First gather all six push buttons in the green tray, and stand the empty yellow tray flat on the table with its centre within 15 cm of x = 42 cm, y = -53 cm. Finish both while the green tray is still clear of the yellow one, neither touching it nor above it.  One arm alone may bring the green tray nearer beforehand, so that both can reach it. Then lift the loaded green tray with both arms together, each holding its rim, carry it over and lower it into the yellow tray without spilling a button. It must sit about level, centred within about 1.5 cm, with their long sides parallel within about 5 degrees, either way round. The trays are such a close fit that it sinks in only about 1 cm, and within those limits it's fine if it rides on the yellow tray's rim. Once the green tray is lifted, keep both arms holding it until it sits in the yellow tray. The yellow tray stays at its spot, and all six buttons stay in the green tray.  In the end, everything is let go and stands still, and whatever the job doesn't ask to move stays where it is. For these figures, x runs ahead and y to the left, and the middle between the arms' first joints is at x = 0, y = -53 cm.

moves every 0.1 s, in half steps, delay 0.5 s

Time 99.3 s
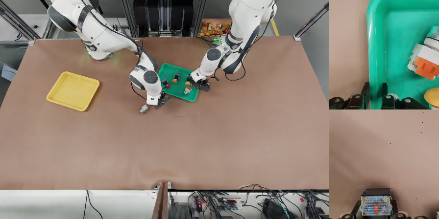C570 R483735347503600504418505443037e403601403 L559733376500600500407500537016e607574421

R499504492 L507502510
R499504492 L507502510
R499504492 L507502510
R499504492 L507502510
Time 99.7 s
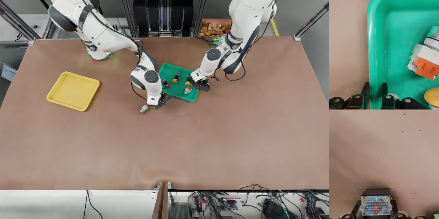C570 R483735346502600502419502441037e403601404 L559733376500600500407500537016e607574421

R499504492 L507502510
R498504495 L507502510
R498504496 L507502510
R497504497 L507502510
R497504499 L507502510
R497504499 L507502510
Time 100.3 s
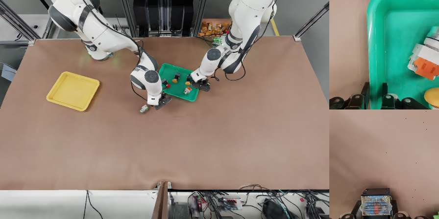C570 R483735346501600501419502441037e404601404 L559733376500600500407500537016e607574421

R497504499 L507502510
R497504499 L507502510
R497504499 L507502510
R497482499 L507502510
R497462499 L507502510
R499418503501496502490 L507502510
R500376509501492502490 L507502510
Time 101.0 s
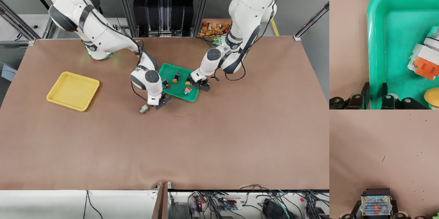C570 R483735345501600501420501440037e404601404 L559733376500600500407500537016e607574421

R512360552501484502490 L507502510
R523358591503478501490 L507502510
R524398618504476500490 L507502510
R519438627504476500490 L507502510
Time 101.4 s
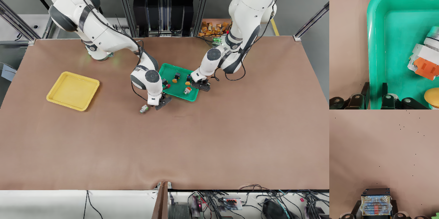C570 R483734344501600500419501441037e404601404 L559733376500600500407500537016e607574421

R512470626504478500490 L507502510
R502484598504482500490 L507502510
R505486590504484500490 L507502510
R511482589502484499490 L507502510
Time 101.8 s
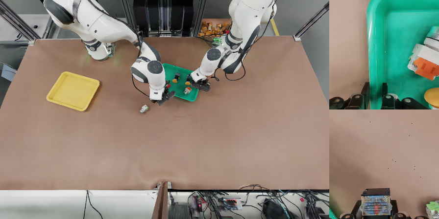C570 R488718348500600498422499438037e402595409 L559733376500600500407500537016e607574421

R517480598501482497490 L507502510
R513478584501486497490 L507502510
R512476587499486498490 L507502510
R512476587499486498490 L507502510
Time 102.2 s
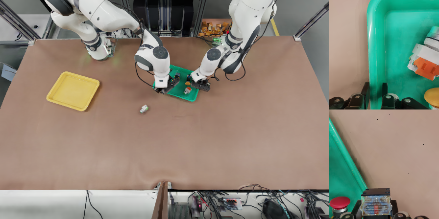C570 R493715363499600500428499431037e403590414 L559733376500600500407500537016e607574421

R516478596499484498490 L507502510
R510478581497488497490 L507502510
R510478583497488497490 L507502510
R509478586497488499490 L507502510
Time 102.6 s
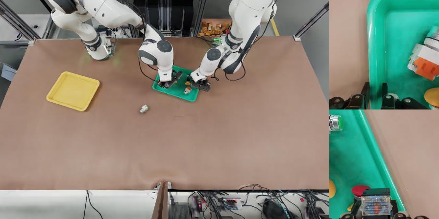C570 R497715374499600501433500426037e404589417 L559733376500600500407500537016e607574421

R513478593497486499490 L507502510
R508478577497488499490 L507502510
R508492577497488499490 L507502510
R507506576499488498490 L507502510
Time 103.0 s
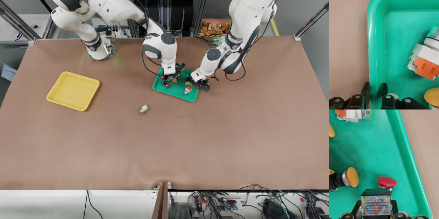C570 R502715386499600501438501421037e406588420 L559733376500600500407500537016e607574421

R510520583499488498490 L507502510
R507516565499492498490 L507502510
R504536549 L507502510
R500548529 L507502510
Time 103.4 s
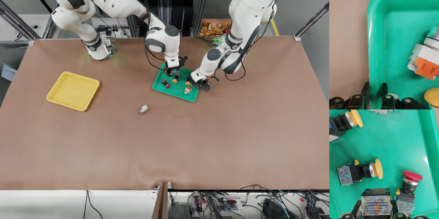C570 R506715397499600501443500418037e408587423 L559733376500600500407500537016e607574421

R497556517 L507502510
R497554512 L507502510
R499544512 L507502510
R500522511 L507502510
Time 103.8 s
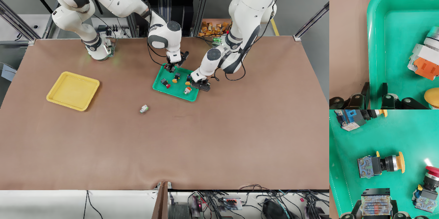C570 R509718407499600500448499415037e411588425 L559733376500600500407500537016e607574421

R501512508 L507502510
R502508505 L507502510
R503508503 L507502510
R503510503 L507502510
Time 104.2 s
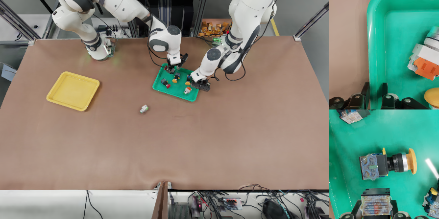C570 R509727409499600500448499415037e414592424 L559733376500600500407500537016e607574421

R504512505 L507502510
R504512505 L507502510
R504510505 L507502510
R504502505 L507502510
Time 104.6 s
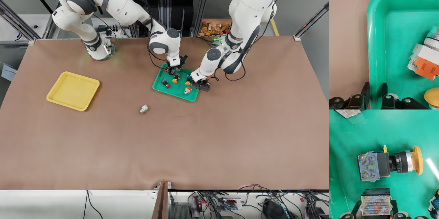C570 R508731410498600500448499415037e415594423 L559733376500600500407500537016e607574421

R504500505 L507502510
R504500505 L507502510
R504500505 L507502510
R504500505 L507502510
